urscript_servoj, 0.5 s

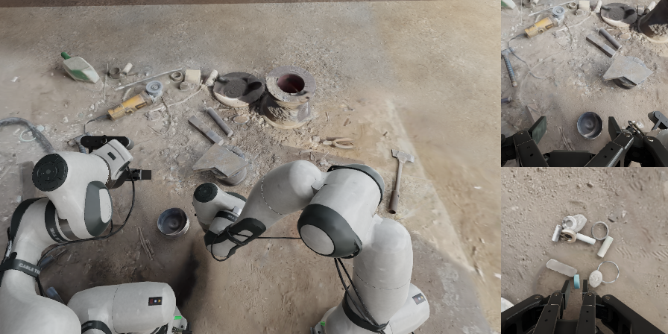R joints 24 26 30 -130 -20 151 118, 292 144 45, -3 3 -100, -75 -66 1, 23. L joints 7 -64 4 -163 -3 129 10, 355 356 400, 51 -1 -86, -1 -100 1, 89. Camera -95 -26 1170, 53 4 -85, 4 -100 -2
servoj([0.4184, 0.4457, 0.5282, -2.2623, -0.3545, 2.6290, 2.0516]) # right
rq_move(190) # right
servoj([0.1256, -1.1193, 0.0615, -2.8531, -0.0463, 2.2547, 0.1796]) # left
rq_move(1) # left

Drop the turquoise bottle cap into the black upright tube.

servoj([0.4399, 0.4773, 0.5014, -2.2540, -0.3830, 2.6541, 2.0735]) # right
rq_move(188) # right
